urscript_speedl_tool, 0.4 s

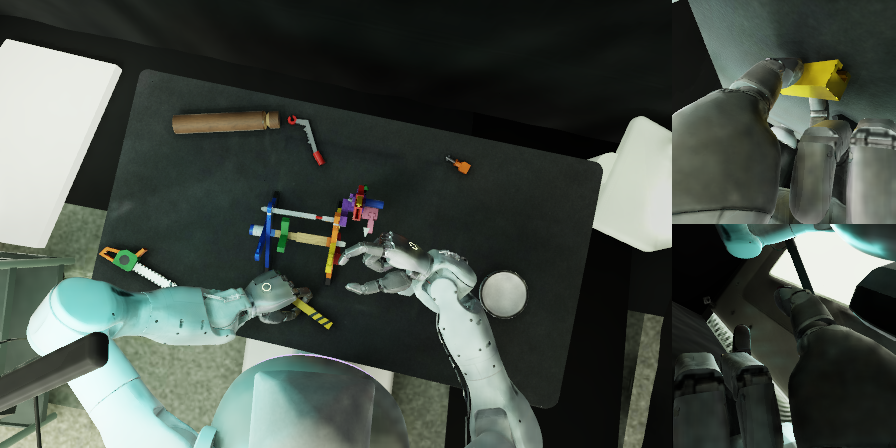R 19 993 -51, -95 -6 -31, 30 16 -94, 37, tips -52 -73 200, -48 -118 200, -27 -79 96, -7 -82 91, 12 -87 82. L -86 1276 -143, 42 87 -26, 53 0 85, 14, tips -47 83 192, -48 108 193, -26 78 96, -7 82 92, 11 86 82. Camera 1287, 0 100 4, 100 0 0

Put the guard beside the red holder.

speedl(in_tool([0.000, 0.000, 0.000, 0.00, 0.00, 0.00]), a=5) # right
rq_move(149) # right
set_thumb([0.000, 0.000, 0.000]) # right
set_index([0.000, 0.000, 0.000]) # right
set_middle([0.000, 0.000, 0.000]) # right
set_ring([0.000, 0.000, 0.000]) # right
set_little([0.000, 0.000, 0.000]) # right
speedl(in_tool([-0.084, 0.012, -0.145, 0.08, -0.14, -0.06]), a=5) # left
rq_move(255) # left
set_thumb([0.000, 0.000, 0.000]) # left
set_index([0.000, 0.000, 0.000]) # left
set_middle([0.000, 0.000, 0.000]) # left
set_ring([0.000, 0.000, 0.000]) # left
set_little([0.000, 0.000, 0.000]) # left
